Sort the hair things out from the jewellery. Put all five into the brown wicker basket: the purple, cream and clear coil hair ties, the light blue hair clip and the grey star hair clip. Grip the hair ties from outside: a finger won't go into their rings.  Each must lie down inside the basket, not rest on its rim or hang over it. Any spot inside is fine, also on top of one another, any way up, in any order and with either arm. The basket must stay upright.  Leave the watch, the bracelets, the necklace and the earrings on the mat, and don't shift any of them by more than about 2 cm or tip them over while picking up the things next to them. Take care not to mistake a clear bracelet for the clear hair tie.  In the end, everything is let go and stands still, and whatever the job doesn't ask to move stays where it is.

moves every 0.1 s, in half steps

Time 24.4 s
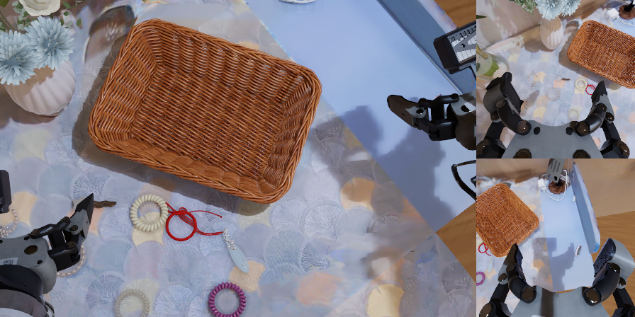C573 R557679329463556575590500545121e606678215 L445678290489559580599500514121e471673169

L501516503493514505460
L502532508486528508460
L495538509483530511460
L494536511483530511460
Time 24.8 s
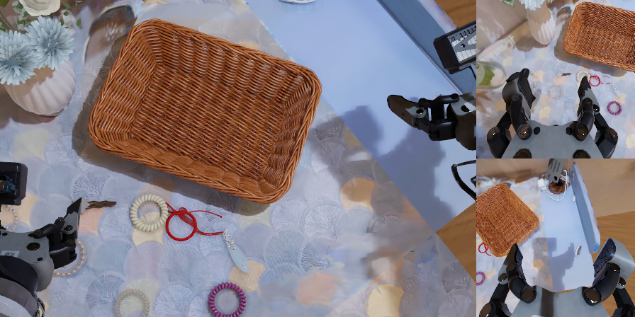C573 R557679329463556575590500545121e606678215 L446684291500566575600506495070e464672172

L499536511483532511465
L499538511483532511480
L499538511483532511493
L499538511483532511500
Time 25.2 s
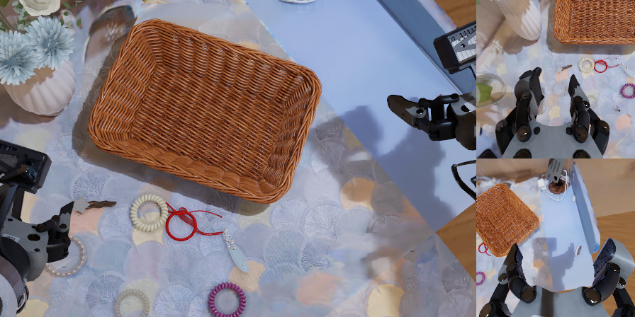C573 R557679329463556575590500545121e606678215 L446692293512575565595511470043e453669178

L500536512484532512500e441474532
L500536512483532511500e439470532
L500538509483532511500
L497538510483532511500
